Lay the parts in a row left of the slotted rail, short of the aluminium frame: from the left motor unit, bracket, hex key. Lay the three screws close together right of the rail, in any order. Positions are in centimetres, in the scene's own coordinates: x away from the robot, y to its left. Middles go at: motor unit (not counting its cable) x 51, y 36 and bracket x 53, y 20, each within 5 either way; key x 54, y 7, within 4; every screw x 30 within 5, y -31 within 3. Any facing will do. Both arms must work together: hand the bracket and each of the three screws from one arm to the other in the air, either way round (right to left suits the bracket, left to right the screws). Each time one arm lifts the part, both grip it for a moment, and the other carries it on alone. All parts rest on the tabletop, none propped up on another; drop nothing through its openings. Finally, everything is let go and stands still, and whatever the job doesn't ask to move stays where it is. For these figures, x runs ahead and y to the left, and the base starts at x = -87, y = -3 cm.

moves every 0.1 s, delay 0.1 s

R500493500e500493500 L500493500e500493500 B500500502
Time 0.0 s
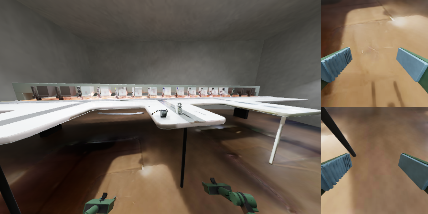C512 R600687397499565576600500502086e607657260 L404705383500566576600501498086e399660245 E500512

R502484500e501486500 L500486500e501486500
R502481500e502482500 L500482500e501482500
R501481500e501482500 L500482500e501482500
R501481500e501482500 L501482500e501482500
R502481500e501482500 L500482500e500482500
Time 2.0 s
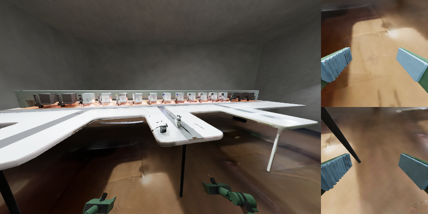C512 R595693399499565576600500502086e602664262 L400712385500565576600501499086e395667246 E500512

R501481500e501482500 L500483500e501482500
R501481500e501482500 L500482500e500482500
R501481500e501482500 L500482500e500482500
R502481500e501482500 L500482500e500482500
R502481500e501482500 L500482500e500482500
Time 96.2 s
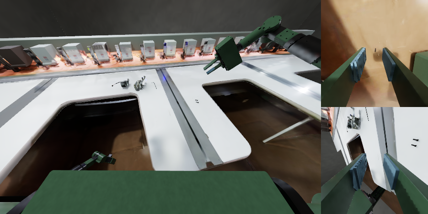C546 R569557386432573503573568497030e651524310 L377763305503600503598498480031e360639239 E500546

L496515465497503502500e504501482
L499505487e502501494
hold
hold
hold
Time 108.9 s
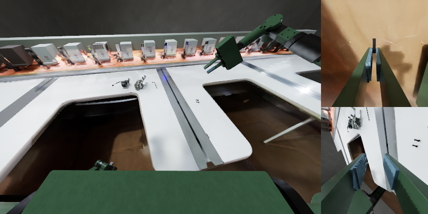C546 R569555386432573504573569497030e651523310 L380775298502600502598498480007e367643240 E500546

L527439604506488491495e491489553
L534420615506488488495e489483561
L540400618506489485495e487476567
L545381613505491484495e486467569
L526424565503496491495e492478541
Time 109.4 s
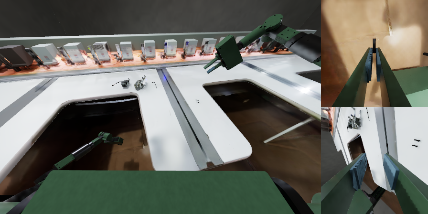C546 R569555386432573504573569497030e651523310 L397735353522597513597477500007e362635267 E500546

L527416555503498491495e491474539
L542378560501499486495e487459552
L528409547503500490495e492470538
L525410529501502492495e492467533
L536376522499505490494e488451542
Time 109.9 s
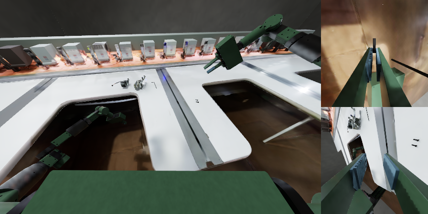C546 R570555386432573504573569497030e651523310 L414687380540590516591459502007e357618290 E500546

L538352519502507490495e486440545
L529369498500508493495e487442535
L521386485500509496495e489445527
L514405478500509499495e490450520
L509426477500508500495e492459514
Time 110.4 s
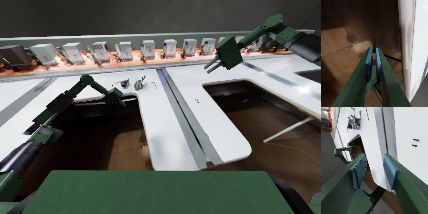C546 R570555386432573504573569497030e651523310 L429623381553584509585447492007e351593307 E500546

L505448481501506501494e495470509
L502470488501504501494e497482504
L500489495e499493502
L500498499
hold
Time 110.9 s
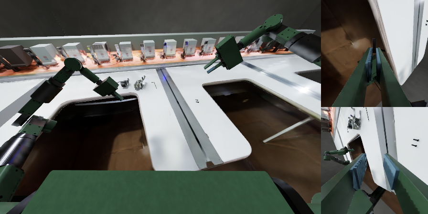C546 R570555386432573504573569497030e651523310 L431604374553585505584448484007e349581311 E500546

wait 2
R498503500 L508499500499500499494
R496505500 L517498501499500498494
R492509500 L534497502499500495495
R489514501 L547496503498499493494
R486517501 L556495503498500493495
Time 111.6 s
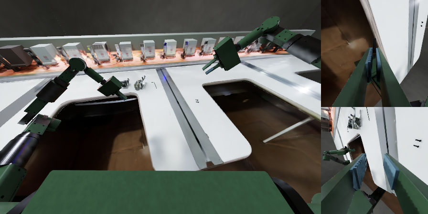C546 R567558386431573504573569498030e651524311 L441603374557582504582444486007e354582314 E500546

R485518501 L558495503498500493494
R484518500 L559494502497500492494
R484518500 L559494503497500492495
R485518501 L559495503498500492495
R485519501 L559495502498500492494
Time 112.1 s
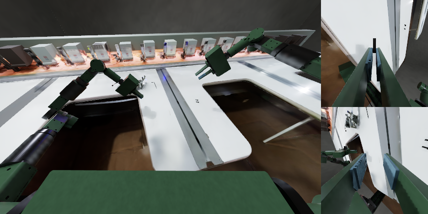C546 R559567387431573504573569498030e649528313 L471600376568573501573432490007e370584322 E500546

R485519500 L559495502497500492494
R485518500 L559495503497500492495
R485518501 L559494503498499492495
R484518501 L559494502498499492495
R484519500 L559495502497500493494
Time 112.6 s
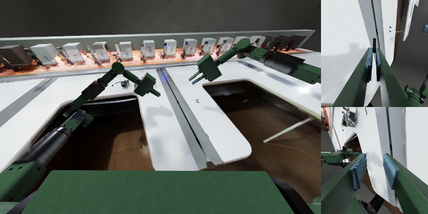C546 R551576388431573504573569498030e647531316 L502597378578562499562422494007e389586328 E500546

R484518500 L559495502497500493494
R485518500 L557494501498500492495
R484518499 L554494501498500492495
R485517498 L539496501498500495495
R486516497 L526497500499500497495
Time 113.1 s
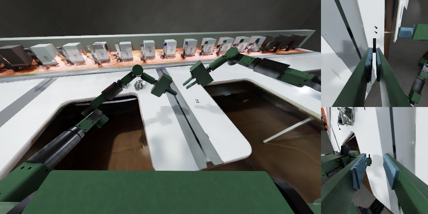C546 R543586388431573504573569498030e644535319 L531595379586552497552414498007e409587329 E500546

R490511498 L512499500
R493507499 L503499500
R497503499
R499501499
hold
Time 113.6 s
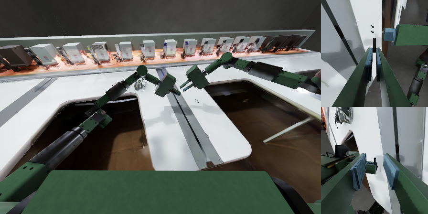C546 R539590387431573504573569498030e642537320 L535595379587550496550413499007e414587329 E500546

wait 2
R498502500
R497503500
R495506499
R493508499
R492509498
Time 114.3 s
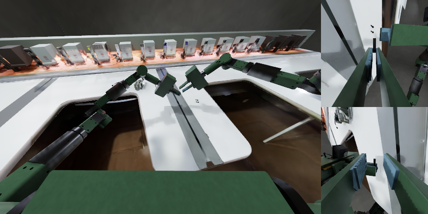C546 R538592387431573504573569498030e641538321 L535595379587550496550413499007e414587329 E500546

R492509499
R494506500
R496504499
R498502499500500500470
R500501500500500500470
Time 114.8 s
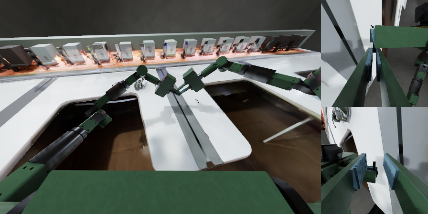C546 R535595386431573504573569498023e640539322 L535595379587550496550413499007e414587329 E500546

R500500500500500500485
R500499500500500500493
R500500500500500500493
R500500500500500500493
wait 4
L500500500500500500525
L500500500500500500525
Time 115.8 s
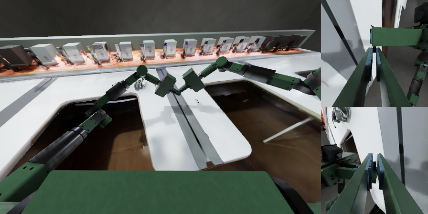C546 R534595386431573504572569497008e640539322 L535595379587550496550413499007e414587329 E500546

L500500500500500500514
hold
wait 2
R503497500 L496498500
R506494500 L492495501
R513493499502495497493 L483493499500500501500
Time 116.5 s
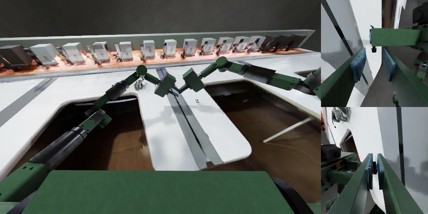C546 R534595386431573504573569497008e640539322 L535595379587550497550413499031e413587329 E500546

R520494498503490495493 L476491495500500503500
R524501498506483491493 L471493491500500505500
R526508497509477488493 L470495488501500506500
R527512497510474486493 L470497486501500507500
R528515497510473485493 L469497485500500507500
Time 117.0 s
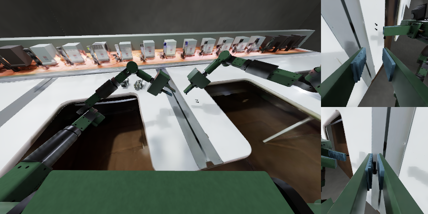C546 R545596385442581495579558521008e638536322 L523591375584555496555416498031e403585330 E500546

R528515496510472484493 L469497484500500507500
R528515497510472484493 L469498485501500507500
R528515498510472485493 L470497485501500507500
R528515497510472485493 L469497485500499507500
R528515497511473485493 L469497484500500507500
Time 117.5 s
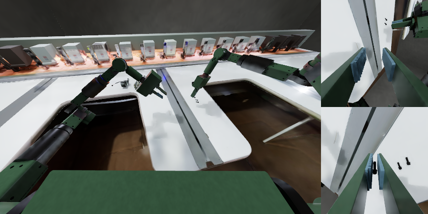C546 R562605383475596490563524574008e631531325 L506589366575566497566425498031e390582330 E500546

R528515498510474485493 L469497485501500508500
R522519499508479488493 L471497486501500507500
R517522499506484492493 L473497486501500506500
R509525499503491496493 L480498490500500505500
R504526500501497498493 L487498494500500503500
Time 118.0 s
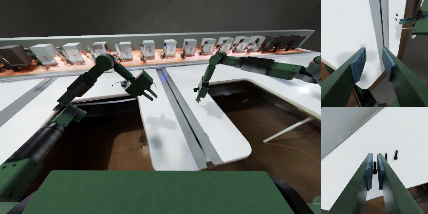C546 R573614382498600500532501595008e631528324 L491588358566575497575434497031e380578328 E500546

R501520499 L494499497
R500514499 L498500499
R500509500
R500505500
R500502500500500500514
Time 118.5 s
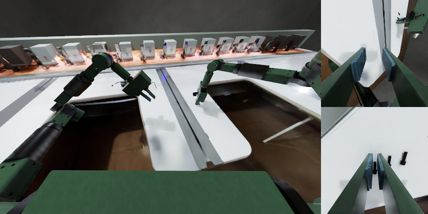C546 R574622382500600500531500595008e632532325 L489588357565576497576435497031e379577328 E500546

R500500500500500500511
hold
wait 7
R500495500
R500490500
R501480499
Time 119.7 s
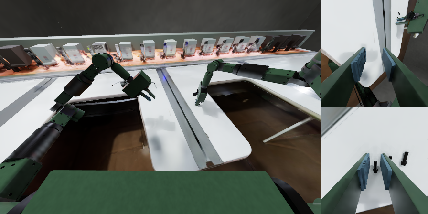C546 R574622382500600500531500595019e632532324 L489588357565576497576435497031e379577328 E500546

R501471499
R505463496
R509459491
R514457487
R516458485
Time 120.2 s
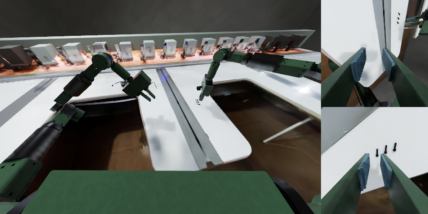C546 R577605379500600500531500595019e634524321 L489588357565576497576435497031e379577328 E500546

R513469488
R509479492
R504490497
R501497499
hold
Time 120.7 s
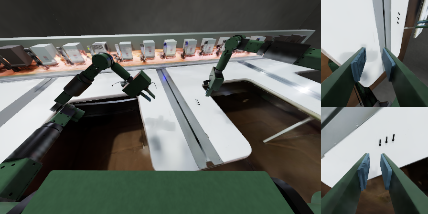C546 R582593375500600500531500595019e639517315 L489588357565576497576435497031e379577328 E500546

hold
hold
hold
hold
hold
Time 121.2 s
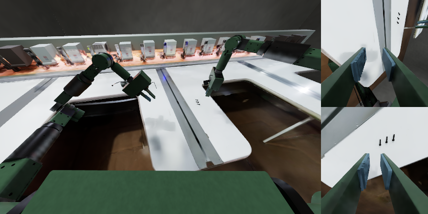C546 R582593374500600500531500595019e639517315 L489588357565576497576435497031e379577328 E500546

hold
hold
hold
hold
hold
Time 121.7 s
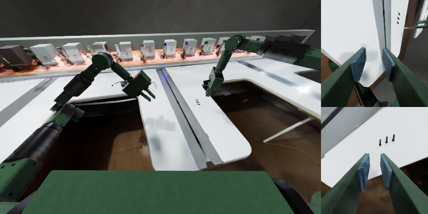C546 R582593374500600500531500595019e639517315 L489588357565576497576435497031e379577328 E500546

hold
hold
hold
hold
hold
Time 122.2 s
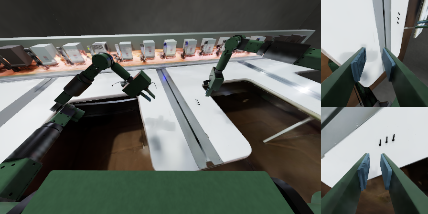C546 R582593374500600500531500595019e639517315 L489588357565576497576435497031e379577328 E500546

done
